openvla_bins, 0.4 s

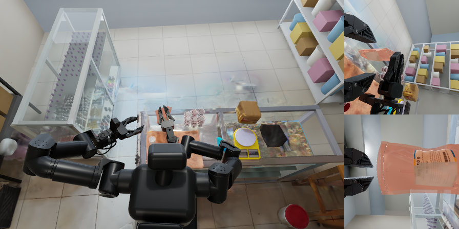R -64 -42 1317, -27 -83 48, -96 23 -13, 19. L -197 50 1226, 71 -35 61, 64 68 -36, 66. Camera 1357, 1 -47 -88

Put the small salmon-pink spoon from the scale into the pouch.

134 144 113 128 129 130 50 128 128 128 128 128 128 166
